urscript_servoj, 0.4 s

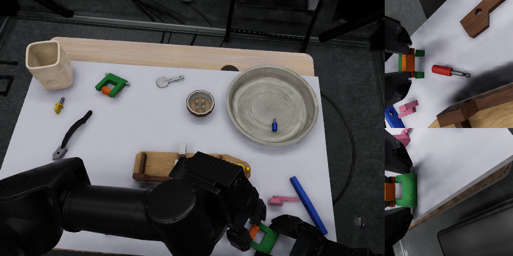R joints -61 -82 91 -152 108 -46 18, 220 -135 32, 24 44 -87, -88 48 0, 55. L joints -49 20 -78 -128 162 -69 78, 236 -103 60, -23 -40 -89, 88 -48 -2, 30. Camera 155 21 759, 41 3 -91, 7 -100 0
servoj([-1.0584, -1.4366, 1.5969, -2.6591, 1.8919, -0.7973, 0.3208]) # right
rq_move(85) # right
servoj([-0.8544, 0.3534, -1.3527, -2.2320, 2.8327, -1.2045, 1.3597]) # left
rq_move(162) # left

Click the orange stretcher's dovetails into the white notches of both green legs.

rq_move(215) # right
servoj([-0.8718, 0.3403, -1.3579, -2.2253, 2.8335, -1.2032, 1.3646]) # left
rq_move(255) # left
